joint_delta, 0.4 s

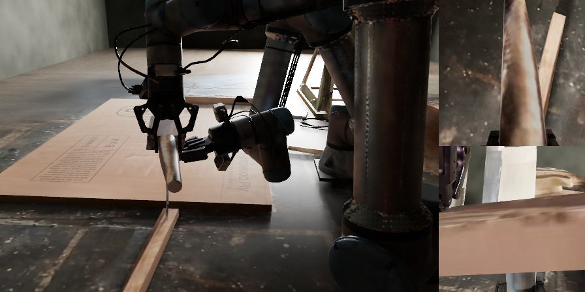R joints 117 -55 133 -244 -95 -172, 496 62 196, 91 35 -24, 33 -94 -9, 28. L joints 50 -83 96 -88 -79 34, 473 147 253, -7 31 -95, 97 26 1, 44. Camera 276 890 536, 11 -93 -34, -99 -12 1

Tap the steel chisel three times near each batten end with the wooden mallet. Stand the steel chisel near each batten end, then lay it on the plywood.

R442345532687519504472 L494536342616470399460
